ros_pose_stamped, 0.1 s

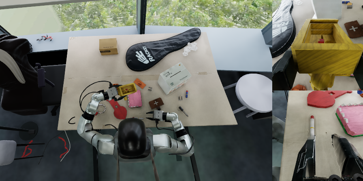R 169 -97 54, 16 90 -41, 99 -14 8, 24. L 314 52 161, 33 -88 -35, -94 -27 -23, 62. Camera 3 -15 1039, 33 -2 -94, -6 -100 0
right_pose: {position: {x: 0.1695, y: -0.0971, z: 0.0538}, orientation: {x: -0.619, y: -0.568, z: -0.431, w: 0.330}}
right_gripper: {position: 0.0239}
left_pose: {position: {x: 0.3140, y: 0.0520, z: 0.1609}, orientation: {x: 0.614, y: -0.545, z: 0.506, w: 0.264}}
left_gripper: {position: 0.0620}

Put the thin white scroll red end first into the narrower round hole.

right_pose: {position: {x: 0.1598, y: -0.1009, z: 0.0446}, orientation: {x: -0.626, y: -0.555, z: -0.421, w: 0.351}}
right_gripper: {position: 0.0251}
left_pose: {position: {x: 0.3139, y: 0.0519, z: 0.1609}, orientation: {x: 0.614, y: -0.545, z: 0.506, w: 0.264}}
left_gripper: {position: 0.0212}
